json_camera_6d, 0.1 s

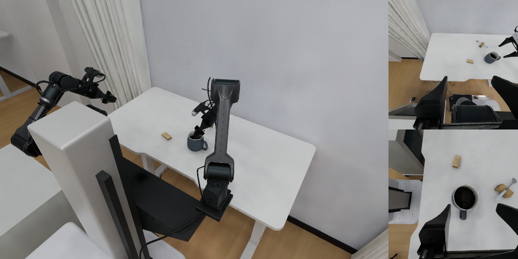R 37 -2 1261, -42 51 75, 53 -54 66, 100. L -397 -150 1098, 38 13 92, 85 34 -40, 100. Camera 943, 0 -77 -64
{"right": {"position": [0.037, -0.002, 1.261], "rotation": [-0.737, -0.675, 0.048, 0.533, -0.535, 0.655], "gripper": 0.100}, "left": {"position": [-0.397, -0.150, 1.098], "rotation": [0.362, -0.932, -0.024, 0.850, 0.340, -0.403], "gripper": 0.100}}

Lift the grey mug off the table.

{"right": {"position": [0.033, 0.003, 1.266], "rotation": [-0.736, -0.675, 0.049, 0.533, -0.535, 0.655], "gripper": 0.100}, "left": {"position": [-0.397, -0.150, 1.098], "rotation": [0.362, -0.932, -0.024, 0.850, 0.340, -0.403], "gripper": 0.100}}
